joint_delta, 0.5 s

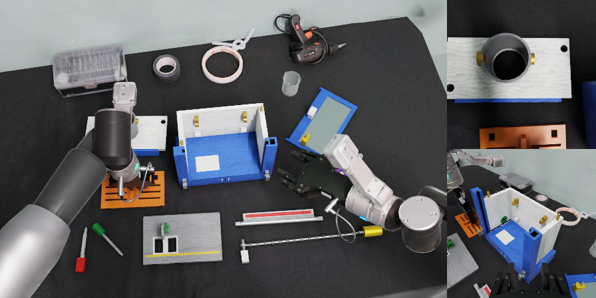R joints 35 65 -64 -111 58 5 -1, 466 -117 160, 66 64 -38, 69 -72 0, 36. L joints -65 25 78 -61 -127 57 57, 519 191 18, 16 -1 -99, -9 -100 0, 8. Camera 88 58 1110, 41 -6 -91, -14 -99 0

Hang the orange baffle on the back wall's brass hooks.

R661466510676432572867501 L500500500500500500500492
